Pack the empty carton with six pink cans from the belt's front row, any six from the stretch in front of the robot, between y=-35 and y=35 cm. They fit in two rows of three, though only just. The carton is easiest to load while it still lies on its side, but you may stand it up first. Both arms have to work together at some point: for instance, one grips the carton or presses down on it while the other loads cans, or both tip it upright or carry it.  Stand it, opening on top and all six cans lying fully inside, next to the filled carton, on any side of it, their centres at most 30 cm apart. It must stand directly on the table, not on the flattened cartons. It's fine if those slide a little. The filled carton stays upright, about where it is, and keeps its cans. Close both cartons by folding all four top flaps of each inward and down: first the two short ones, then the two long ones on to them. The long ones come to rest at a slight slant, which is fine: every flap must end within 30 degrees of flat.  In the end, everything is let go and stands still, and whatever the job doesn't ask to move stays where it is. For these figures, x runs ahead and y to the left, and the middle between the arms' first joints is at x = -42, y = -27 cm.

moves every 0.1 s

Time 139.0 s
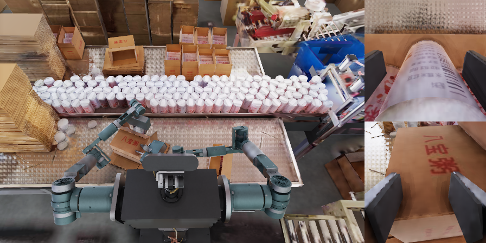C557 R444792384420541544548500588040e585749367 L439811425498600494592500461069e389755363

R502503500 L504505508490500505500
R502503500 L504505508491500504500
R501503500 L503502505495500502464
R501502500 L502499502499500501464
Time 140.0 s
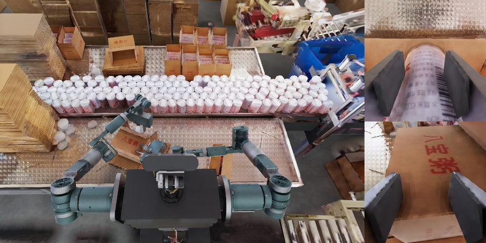C557 R444792384420541544548500588040e585749367 L441812428493598484592500461034e398748369

R501503500 L495500489
R501503500 L493501487
R501503500e503506496 L493501486
R502503500e503507496 L494501486
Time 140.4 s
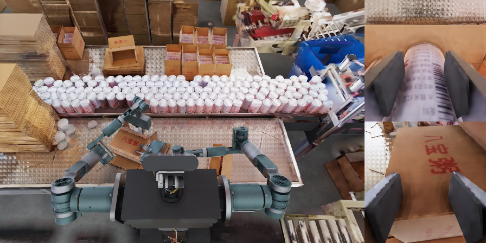C557 R444792384420541544548500588040e586750367 L439811423494599485592500461034e393752366

R502503500 L494501487
R501502500 L494501488
R501503500 L495500489
R501503500 L495501488
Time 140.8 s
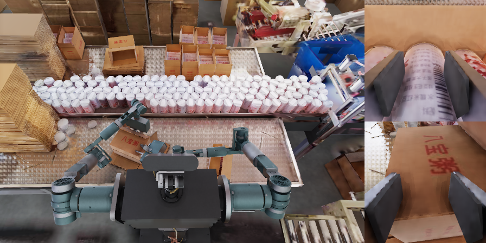C557 R444792384420541544548500588040e586750366 L437811418494599485592500461034e390755363

R501503500 L497501493
R502503500 L498501498
R502503500 L500495502
R501503500 L502490504
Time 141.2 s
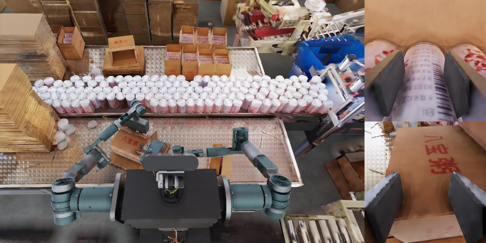C557 R444792384420541544548500588040e586750366 L436811417493598484592500461034e389756363

R501502500 L503487505
R501503500 L503487506
R501503500e502506496 L503488506
R502499499500500500520e503505497 L503487506501500500526
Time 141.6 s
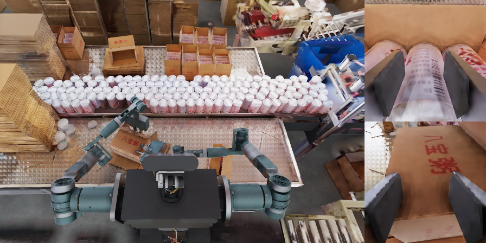C557 R444792384420541544548500588048e586751366 L437805419493598484592500461044e390753365

R503497499500500500520 L503487505502500499526
R500500500500500500506 L500500500500500500507
R500500500500500500500 L500500500500500500500
R503501501 L501496501
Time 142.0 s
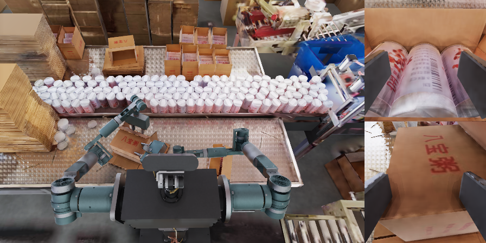C557 R444792384420541544548500587060e586751366 L437804420493599485592500461060e391752366

R502501501 L501498501
hold
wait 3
R502490499 L502489505503500499500
R504480498 L504477509506500497500
